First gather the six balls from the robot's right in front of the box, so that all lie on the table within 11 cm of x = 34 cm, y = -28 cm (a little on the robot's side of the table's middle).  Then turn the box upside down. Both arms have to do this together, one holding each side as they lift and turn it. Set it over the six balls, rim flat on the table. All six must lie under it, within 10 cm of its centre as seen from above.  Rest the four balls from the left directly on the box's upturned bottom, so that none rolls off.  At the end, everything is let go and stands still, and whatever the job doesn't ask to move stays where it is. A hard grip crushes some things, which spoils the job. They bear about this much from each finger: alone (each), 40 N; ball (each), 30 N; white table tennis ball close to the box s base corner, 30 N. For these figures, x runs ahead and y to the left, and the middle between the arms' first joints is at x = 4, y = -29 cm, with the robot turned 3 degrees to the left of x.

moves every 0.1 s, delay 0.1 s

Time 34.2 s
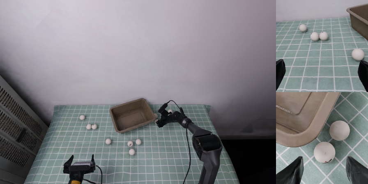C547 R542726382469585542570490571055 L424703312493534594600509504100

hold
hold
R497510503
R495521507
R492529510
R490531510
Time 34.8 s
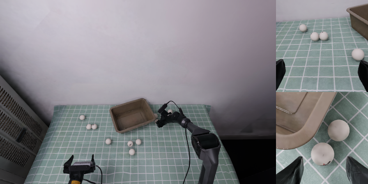C547 R542732384469585542570490571055 L424703312493534594600509504100

R491523507
R491515505
R493506502
R494501501
R495500500
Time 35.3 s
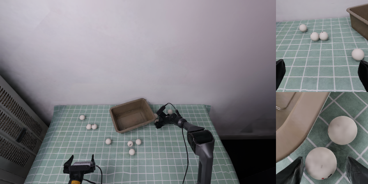C547 R540739386469585543571490570055 L424703312493534594600509504100

R495501499
R495501498500499500496
R495500498
R495500498500499500488
R495500498500499500488
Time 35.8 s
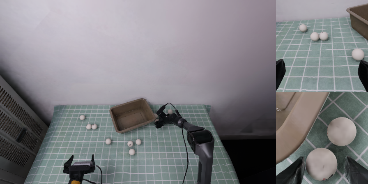C547 R540739386469585543570490570046 L424703312493534594600509504100

R496500498500499500489
R498500498500499500494
hold
hold
hold
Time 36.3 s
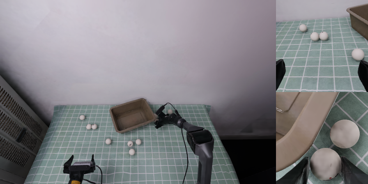C547 R539738386469585543570490571039 L424703312493534594600509504100

R500492493499500500507
R499485487
R490480472498500499500
R482479459497498497500
R471484446494496494500
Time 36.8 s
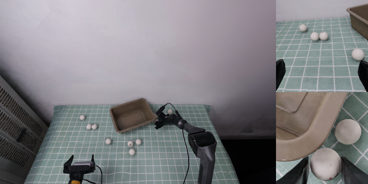C547 R536733379470585542570490571039 L424703312493534594600509504100

R467489441492494491500
R462495435488493488500
R460499431486492485500
R460503429485492483500
R460505429486493482500
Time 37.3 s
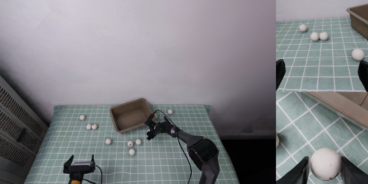C547 R519731352480595525559491580039 L424703312493534594600509504100

R465507439489494485500
R469510449492496488500
R479517464495498492500
R487520476497500494500
R494517489499501497500
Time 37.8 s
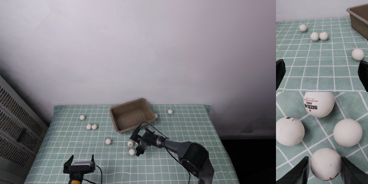C547 R505735331492599513552493585039 L424703312493534594600509504100

R499515497
R501510501
R503507502
R503504501
R504503501
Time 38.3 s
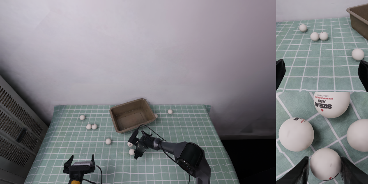C547 R504738330493599513553493585039 L424703312493534594600509504100

R504503501500500498517
R504503502500500498517
R503502501500500498509
R502501501
hold
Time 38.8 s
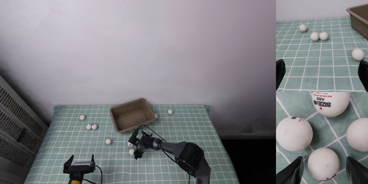C547 R504739330494599513552492585055 L424703312493534594600509504100

hold
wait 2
R501485499
R501471498
R510462509501502501500
R519460520503504503500
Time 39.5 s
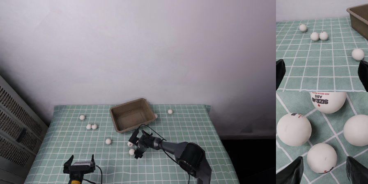C547 R506733330496599513553491585055 L424703312493534594600509504100

R535470539504508503500
R546479553505511503500
R552486561506513504500
R553489563507514505500
R552490565509516506500
